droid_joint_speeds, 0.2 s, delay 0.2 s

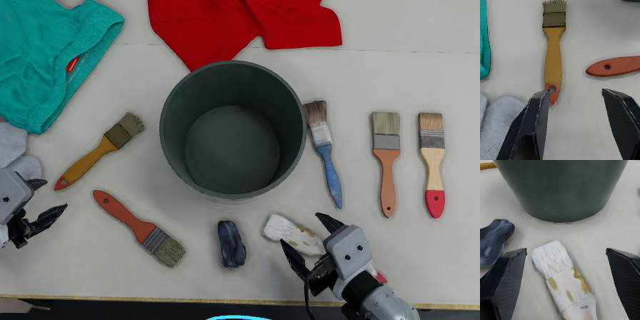R joints 7 -39 8 -43 35 34 11, 239 -83 55, 69 61 -38, 63 -77 -9, 62. L joints 1 60 20 2 -25 24 -59, 268 280 59, 58 -52 -62, -68 -73 -3, 43. Camera 92 17 842, 30 0 -95, 5 -100 2

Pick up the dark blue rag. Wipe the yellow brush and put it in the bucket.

[-0.12, 0.46, 0.73, -0.21, -0.45, 0.34, -0.75, 0.22, -0.38, 0.02, -0.25, 0.31, 0.09, -0.02, -0.08, 0.46]
